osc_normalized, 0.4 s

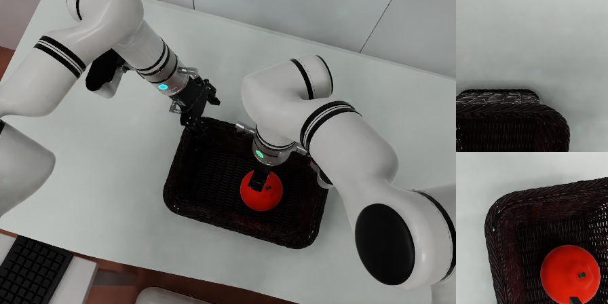R 349 -1 152, -5 1 -100, -98 17 5, 29. L 431 124 143, 3 -36 -93, 100 0 3, 55. Camera 154 4 914, 27 8 -96, 28 -96 0

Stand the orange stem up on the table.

[-0.005, -0.021, -0.031, -0.003, -0.025, 0.051, 0.03, 0.000, 0.000, 0.000, 0.000, 0.000, 0.000, -0.81]
